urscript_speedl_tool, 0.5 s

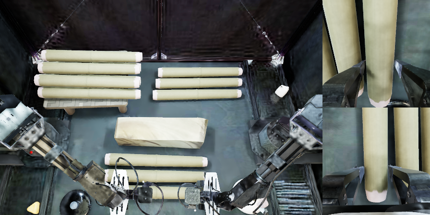R 149 926 104, -40 90 18, 4 -18 98, 42. L -118 917 107, 10 98 15, 0 15 -99, 47. Camera 959, 2 90 44, 100 -2 0

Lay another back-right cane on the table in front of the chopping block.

speedl(in_tool([0.000, 0.000, -0.001, 0.00, 0.00, 0.00]), a=5) # right
rq_move(139) # right
speedl(in_tool([0.000, -0.001, 0.000, 0.00, 0.00, 0.00]), a=5) # left
rq_move(140) # left
